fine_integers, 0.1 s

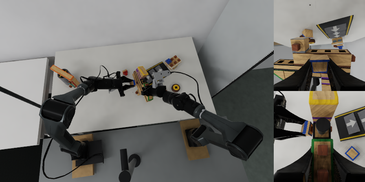R 266 -74 141, 49 47 -73, 29 -88 -37, 31. L 315 7 121, 14 -87 -48, 99 11 9, 31. Camera -46 -5 908, 37 -2 -93, -9 -100 -2
26601,-7367,14075,-25521,-2397,-7821,3120,31457,739,12119,14860,15849,-7851,3070

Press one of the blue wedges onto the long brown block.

26730,-7422,14169,-25441,-2333,-7927,0,31229,287,12449,14743,16245,-7497,0
